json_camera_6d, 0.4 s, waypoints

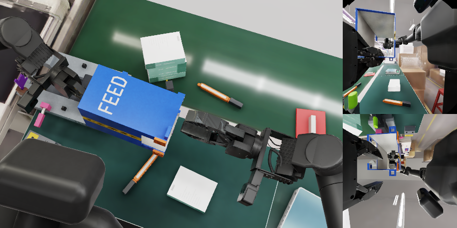R 29 14 822, -94 -35 2, 9 -30 -95, 77. L -167 -7 969, 81 58 -13, -7 31 95, 4. Camera 1200, 0 -34 -94
{"right": {"position": [0.029, 0.014, 0.822], "rotation": [-0.337, 0.887, -0.317, 0.092, -0.304, -0.948], "gripper": 0.077}, "left": {"position": [-0.167, -0.007, 0.969], "rotation": [-0.586, 0.755, -0.293, -0.069, 0.314, 0.947], "gripper": 0.004}}

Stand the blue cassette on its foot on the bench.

{"right": {"position": [0.054, 0.036, 0.849], "rotation": [-0.273, 0.933, -0.235, -0.037, -0.254, -0.966], "gripper": 0.108}, "left": {"position": [-0.165, -0.013, 0.965], "rotation": [-0.583, 0.760, -0.285, -0.069, 0.304, 0.950], "gripper": 0.000}}
